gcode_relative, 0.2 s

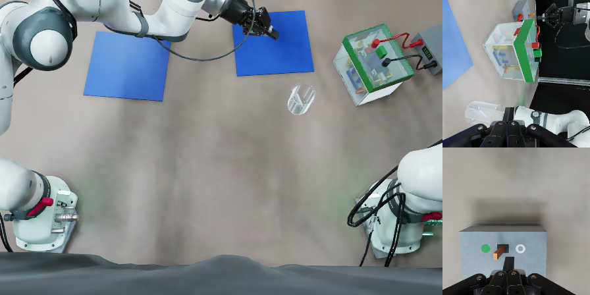R 527 -786 119, 1 1 -100, -92 -38 -1, 0. L 468 -158 201, -33 -87 -36, -12 -34 93, 0. Camera -172 1 1146, 29 0 -96, 1 -100 1

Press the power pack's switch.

T1 G91 G1 X0.1 Y-0.4 Z0.5 A0.0 B0.0 C0.0 S0.5
T2 G91 G1 X0.0 Y0.0 Z0.0 A0.0 B0.0 C0.0 S0.1
